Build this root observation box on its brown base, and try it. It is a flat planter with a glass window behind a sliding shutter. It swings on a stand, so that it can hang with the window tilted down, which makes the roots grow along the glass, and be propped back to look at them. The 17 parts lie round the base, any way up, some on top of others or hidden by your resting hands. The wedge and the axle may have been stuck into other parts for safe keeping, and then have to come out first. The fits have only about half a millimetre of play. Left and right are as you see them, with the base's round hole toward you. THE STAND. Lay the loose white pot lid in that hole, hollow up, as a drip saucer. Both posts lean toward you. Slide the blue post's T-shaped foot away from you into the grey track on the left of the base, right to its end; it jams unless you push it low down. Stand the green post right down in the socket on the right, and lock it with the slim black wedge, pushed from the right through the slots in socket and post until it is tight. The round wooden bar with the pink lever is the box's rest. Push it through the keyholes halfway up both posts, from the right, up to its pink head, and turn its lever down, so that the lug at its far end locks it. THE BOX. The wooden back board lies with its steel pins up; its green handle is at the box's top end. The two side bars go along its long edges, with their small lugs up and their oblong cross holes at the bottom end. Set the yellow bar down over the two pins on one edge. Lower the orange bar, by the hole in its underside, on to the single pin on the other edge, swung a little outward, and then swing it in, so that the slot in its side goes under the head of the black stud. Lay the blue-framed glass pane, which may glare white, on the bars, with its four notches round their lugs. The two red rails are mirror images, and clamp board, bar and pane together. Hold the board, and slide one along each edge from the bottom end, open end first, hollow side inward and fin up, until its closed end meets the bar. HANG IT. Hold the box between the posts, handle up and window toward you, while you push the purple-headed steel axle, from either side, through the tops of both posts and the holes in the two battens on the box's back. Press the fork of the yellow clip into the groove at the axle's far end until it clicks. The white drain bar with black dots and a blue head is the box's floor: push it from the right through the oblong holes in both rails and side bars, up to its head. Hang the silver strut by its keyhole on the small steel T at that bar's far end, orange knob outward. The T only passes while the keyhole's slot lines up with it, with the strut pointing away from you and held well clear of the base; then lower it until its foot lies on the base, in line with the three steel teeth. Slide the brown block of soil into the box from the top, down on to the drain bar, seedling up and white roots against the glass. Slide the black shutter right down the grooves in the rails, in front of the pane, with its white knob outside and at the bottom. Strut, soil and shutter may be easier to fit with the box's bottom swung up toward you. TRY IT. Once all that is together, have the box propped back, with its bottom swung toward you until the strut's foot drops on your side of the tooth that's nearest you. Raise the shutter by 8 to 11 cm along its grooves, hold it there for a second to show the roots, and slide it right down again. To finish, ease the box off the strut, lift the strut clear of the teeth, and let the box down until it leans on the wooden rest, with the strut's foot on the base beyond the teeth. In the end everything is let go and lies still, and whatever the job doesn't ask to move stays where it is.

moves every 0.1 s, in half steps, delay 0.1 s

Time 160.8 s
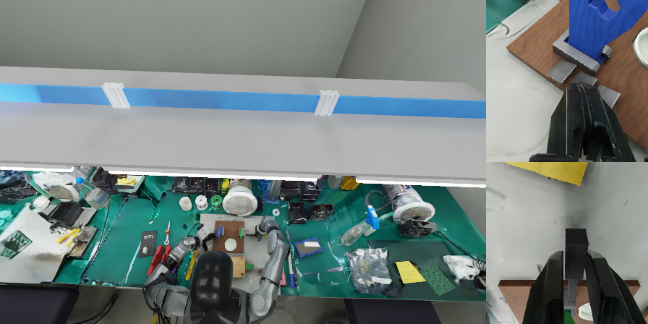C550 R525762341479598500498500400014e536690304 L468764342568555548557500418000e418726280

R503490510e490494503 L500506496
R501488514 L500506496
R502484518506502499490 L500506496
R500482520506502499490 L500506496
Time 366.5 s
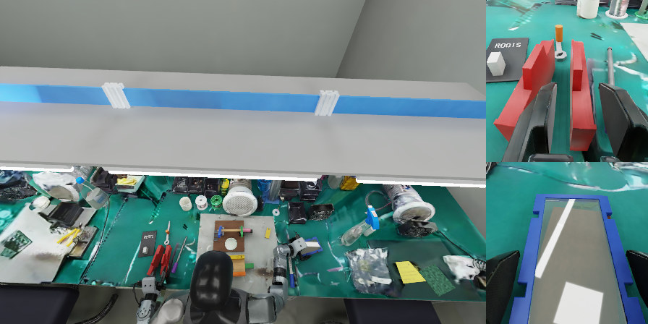C550 R591763327588539525528500404081e542732272 L411751300500525597600498500033e420708225

R506498501
R504496502
R504494502
R504494502
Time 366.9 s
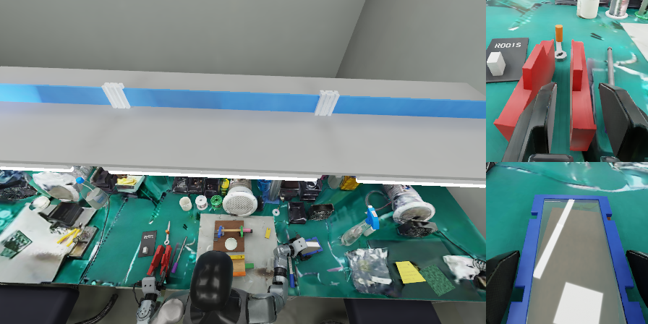C550 R592764328589539525528500404081e542732272 L411751300500525597600498500033e420708225

R504494502
R504496502
R504496502
R502496502
hold
R502496502
hold
R502498502
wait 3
R500498500502500500460
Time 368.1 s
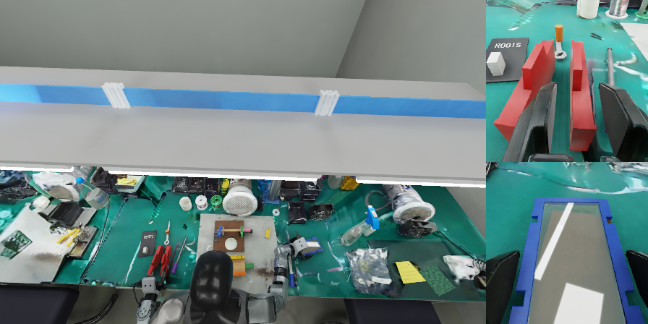C550 R592763328589539525527500404081e542732273 L411751300500525597600498500033e420708225

R500498500500500500460
R500498500500500500460
R500500500500500500460
R500500500500500500460
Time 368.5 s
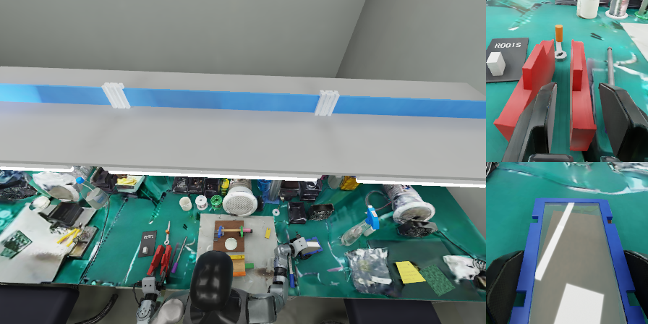C550 R592763328589539526528500404074e542732273 L411751300500525597600498500033e420708225

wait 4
R500480500
R500460500
R498448502
R496448500
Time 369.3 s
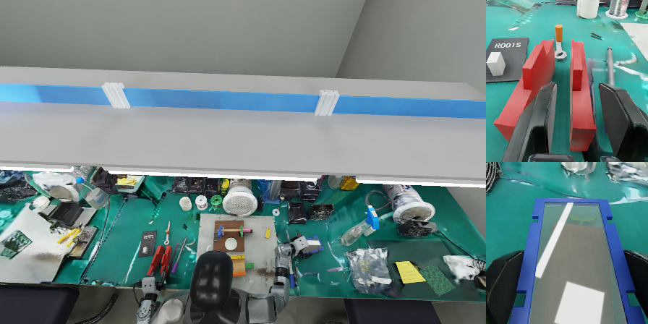C550 R592759328589538526528500404074e544731271 L411751300500525597600498500033e420708225

R490458499498476504490
R484466497498452502490
R466472499500436502490
R448472507502432504490
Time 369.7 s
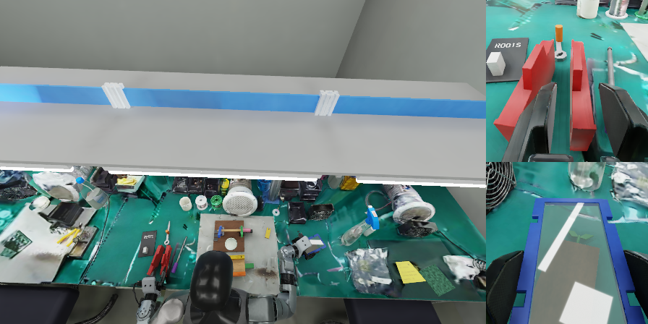C550 R593752327586538535538498408074e549729265 L411751300500525597600498500033e420708225

R434472502503430506490
R427474496503432506490
R415476491502432504490
R411476488504434504490
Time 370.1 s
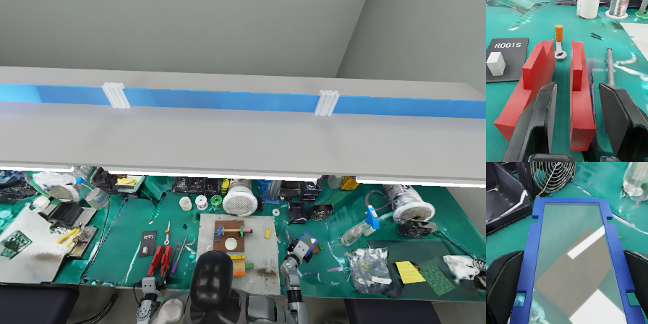C550 R583748326564539566573497432074e555723250 L411751300500525597600498500033e420708225

R402476484504434504490
R398476483504434502490
R394478481504434500490
R390480478504434500490
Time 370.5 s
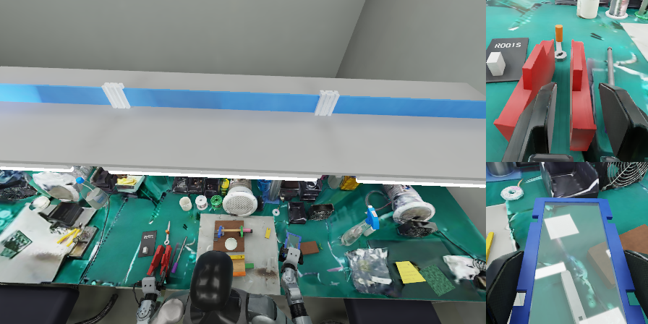C550 R564746322526541587596499472074e557715238 L411751300500525597600498500033e420708225

R385484474504434502490
R381490470502434502490
R381494468502434500490
R381498466500434500490
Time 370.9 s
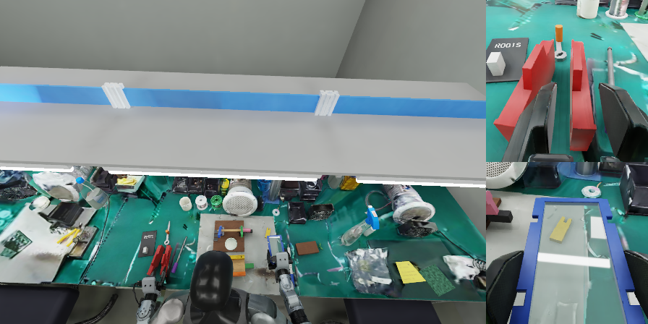C550 R546744319493539592600500508074e558709234 L411751300500525597600498500033e420708225

R384502464500434500490
R386506462498434502490e507502515
R390506463498434502490
R392508463498434502490
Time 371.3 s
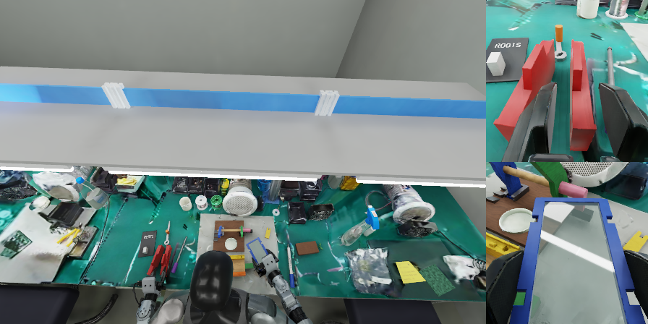C550 R523743313452538579585498553074e560708237 L411751300500525597600498500033e420708225

R400514463496436500490
R408518462494436501490
R423524465492436499490
R431526466492436499490
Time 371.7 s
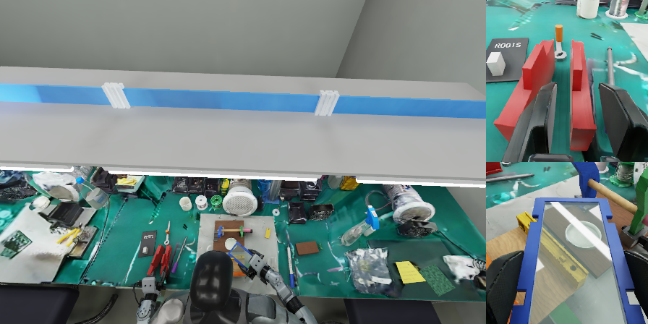C550 R506743310427537557560497580074e561711244 L411751300500525597600498500033e420708225

R443528469490438499490
R451528470490438501490
R468530475490436501490
R480528480492436501490
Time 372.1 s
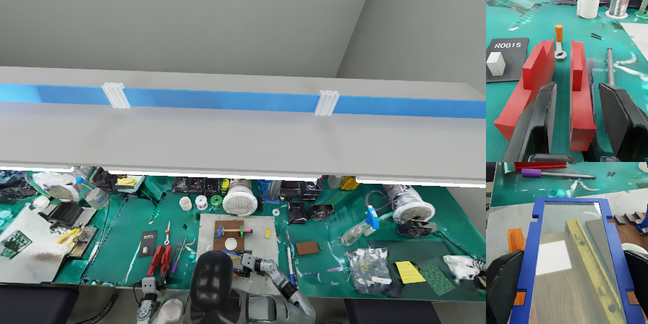C550 R494746306410539518518497598074e560717258 L411751300500525597600498500033e420708225

R493522487494460501490
R499512490494484501490
R501504492
hold
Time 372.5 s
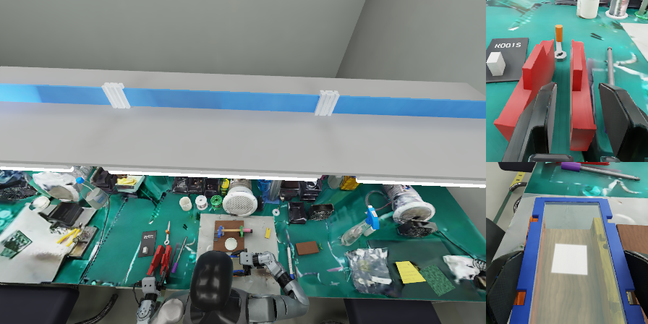C550 R492750304409541496495499600074e558720266 L411751300500525597600498500033e420708225

hold
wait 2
R498496500
R498496502
R498496502
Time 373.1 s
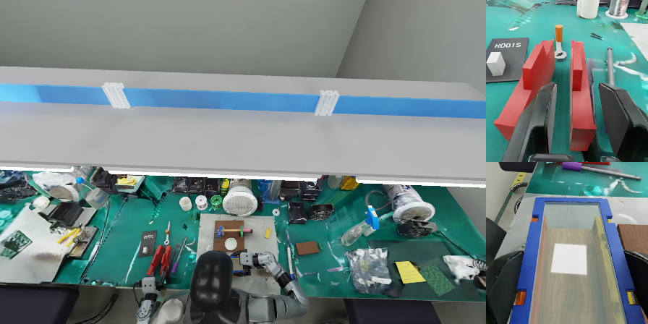C550 R492750303409541495495499600074e557720266 L411751300500525597600498500033e420708225

R498496502
R498496502
R498496502
R498500502
R498502502
R500506502
R500508500
R500510500
R500510500
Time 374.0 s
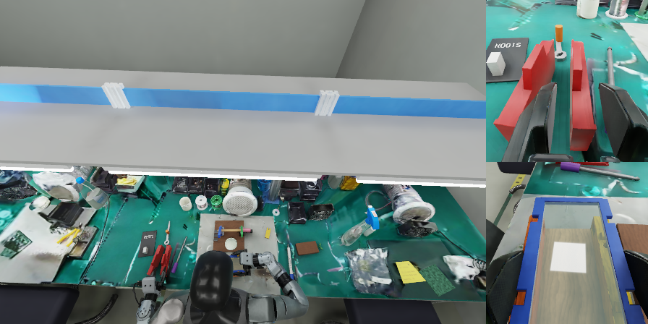C550 R492751304408540496495500600074e557720266 L411751300500525597600498500033e420708225

R500510500
R500508500
R500504500
hold
